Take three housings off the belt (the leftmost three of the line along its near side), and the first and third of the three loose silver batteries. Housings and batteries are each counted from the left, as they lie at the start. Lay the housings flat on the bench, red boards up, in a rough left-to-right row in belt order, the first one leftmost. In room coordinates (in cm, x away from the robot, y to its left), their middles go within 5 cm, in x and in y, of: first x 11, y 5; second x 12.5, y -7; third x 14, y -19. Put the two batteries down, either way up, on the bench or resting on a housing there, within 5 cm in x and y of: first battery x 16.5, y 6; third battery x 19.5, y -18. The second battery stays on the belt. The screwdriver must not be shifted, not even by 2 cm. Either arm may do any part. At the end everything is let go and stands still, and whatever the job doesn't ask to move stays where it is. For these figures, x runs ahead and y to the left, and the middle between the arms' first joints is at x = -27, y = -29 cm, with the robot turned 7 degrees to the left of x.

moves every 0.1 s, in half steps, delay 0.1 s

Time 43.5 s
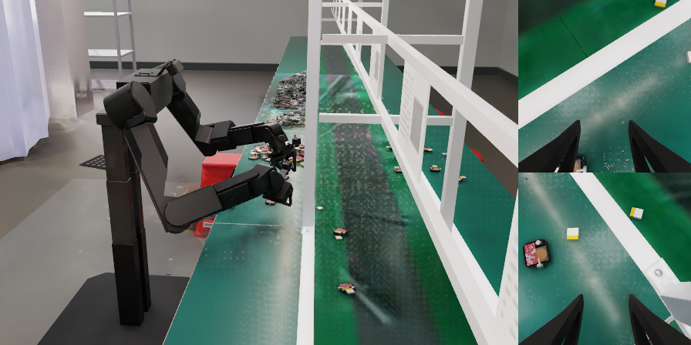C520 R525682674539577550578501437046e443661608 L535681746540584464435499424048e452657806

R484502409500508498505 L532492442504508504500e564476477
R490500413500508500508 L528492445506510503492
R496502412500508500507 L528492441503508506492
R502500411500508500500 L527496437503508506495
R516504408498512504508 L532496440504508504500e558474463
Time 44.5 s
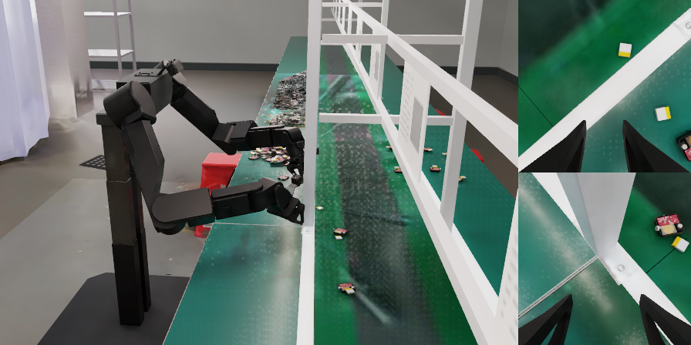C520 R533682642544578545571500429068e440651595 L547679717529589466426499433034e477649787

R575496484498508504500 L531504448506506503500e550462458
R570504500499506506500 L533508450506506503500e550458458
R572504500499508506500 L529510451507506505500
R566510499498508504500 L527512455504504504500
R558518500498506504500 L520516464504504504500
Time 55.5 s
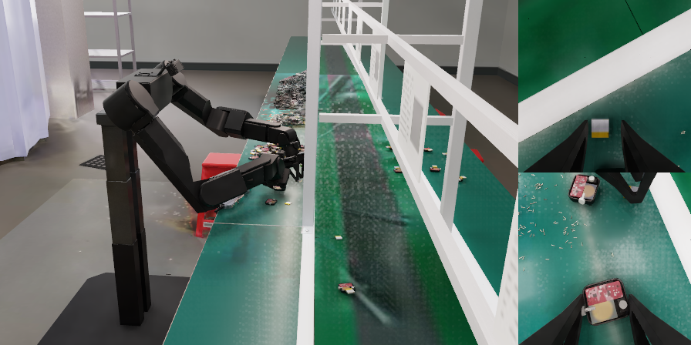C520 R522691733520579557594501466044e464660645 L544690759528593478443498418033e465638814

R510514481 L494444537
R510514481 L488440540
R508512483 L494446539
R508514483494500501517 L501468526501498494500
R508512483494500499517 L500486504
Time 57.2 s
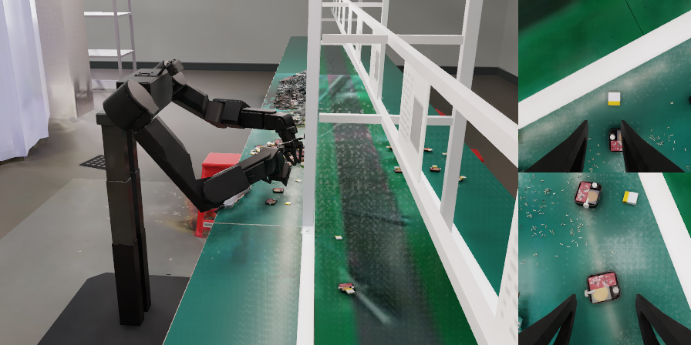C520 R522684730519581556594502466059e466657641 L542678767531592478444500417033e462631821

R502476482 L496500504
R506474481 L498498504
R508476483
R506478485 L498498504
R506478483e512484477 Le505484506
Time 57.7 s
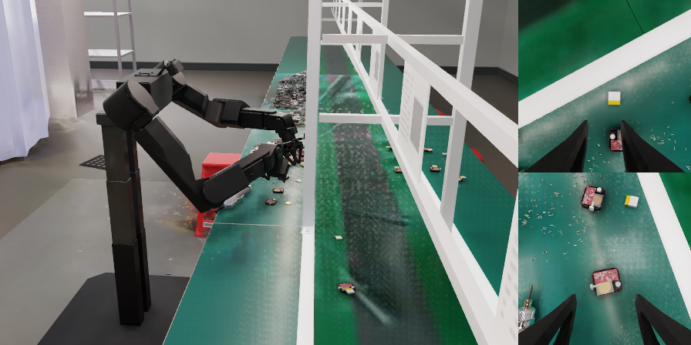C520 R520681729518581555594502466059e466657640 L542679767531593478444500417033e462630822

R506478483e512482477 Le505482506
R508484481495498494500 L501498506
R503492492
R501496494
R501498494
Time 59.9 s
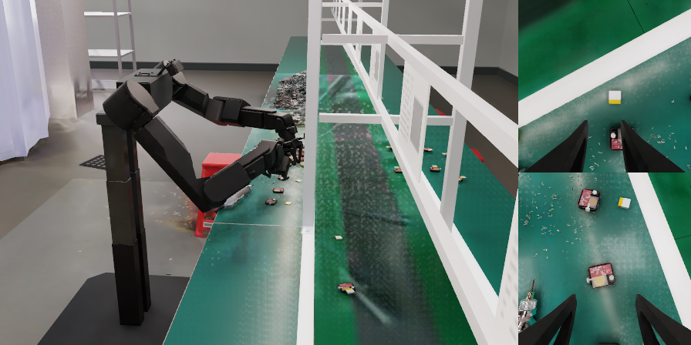C520 R521678726520581555594501465059e468655637 L542678767531593479444500417033e462628822

hold
hold
hold
hold
hold
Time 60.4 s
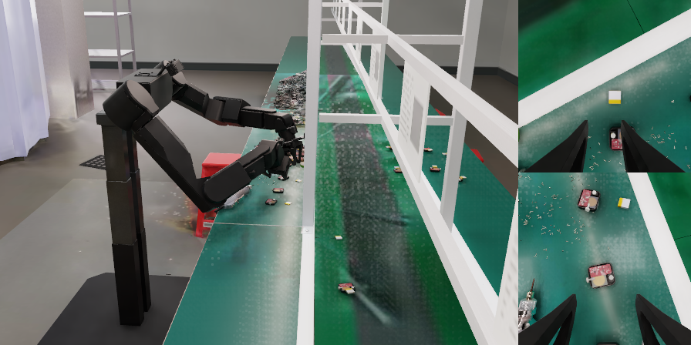C520 R522677726520581555594501466059e468655637 L542678767531593479444500417033e462628822

hold
hold
hold
hold
hold
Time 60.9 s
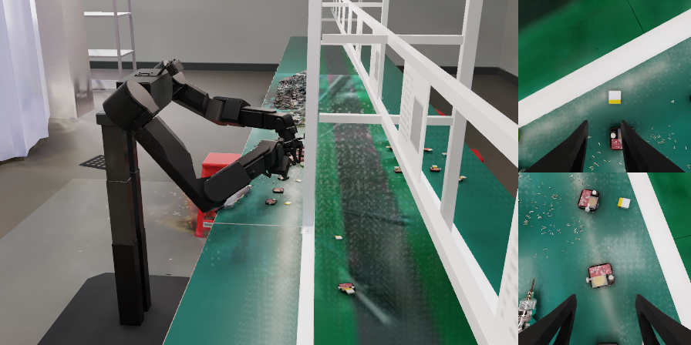C520 R522677726520581555594501466059e468655637 L542678767531593479444500417033e462628822

done
